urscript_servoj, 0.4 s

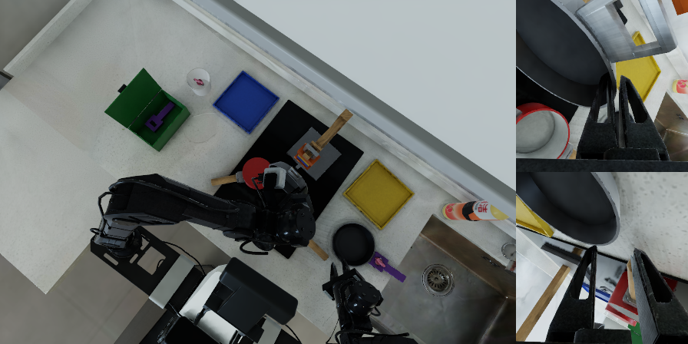R joints 24 98 -3 -62 -3 125, 258 -217 58, 54 28 -80, -83 33 -45, 26. L joints -62 110 -79 3 50 -77, 356 -3 211, 77 -12 -63, 41 -67 62, 3. Camera 235 47 900, 14 9 -99, 56 -83 0
servoj([0.4165, 1.7102, -0.0502, -1.0764, -0.0489, 2.1837]) # right
rq_move(189) # right
servoj([-1.0743, 1.9252, -1.3840, 0.0443, 0.8755, -1.3425]) # left
rq_move(247) # left

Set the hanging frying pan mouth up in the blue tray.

servoj([-1.0338, 1.8349, -1.2600, 0.0625, 0.7902, -1.2268]) # left
rq_move(255) # left
